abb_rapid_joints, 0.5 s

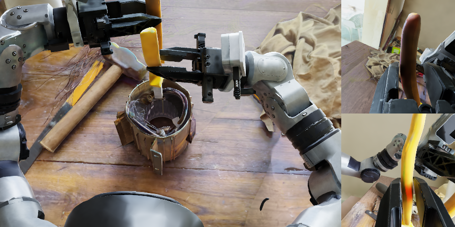R joints -64 -47 47 11 77 -13 57, 281 22 279, -13 96 25, 98 8 20, 14. L joints -71 46 -6 12 -67 61 -41, 347 34 298, 29 -95 -8, -91 -30 27, 26. Camera 4 -24 754, 39 3 -92, 9 -100 0
T_ROB_R: MoveAbsJ [-64.3,-46.5,46.7,10.6,76.8,-12.8,57.5], vmax, fine, tool0;
T_ROB_R: g_MoveTo 14.0;
T_ROB_L: MoveAbsJ [-71.4,46.4,-6.1,11.9,-66.5,61.1,-41.1], vmax, fine, tool0;
T_ROB_L: g_MoveTo 26.5;

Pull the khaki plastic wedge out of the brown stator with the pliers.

T_ROB_R: MoveAbsJ [-64.9,-46.3,46.9,11.3,77.4,-11.7,57.5], vmax, fine, tool0;
T_ROB_R: g_MoveTo 0.0;
T_ROB_L: MoveAbsJ [-73.1,45.7,-6.9,14.0,-66.3,61.5,-42.1], vmax, fine, tool0;
T_ROB_L: g_MoveTo 26.0;
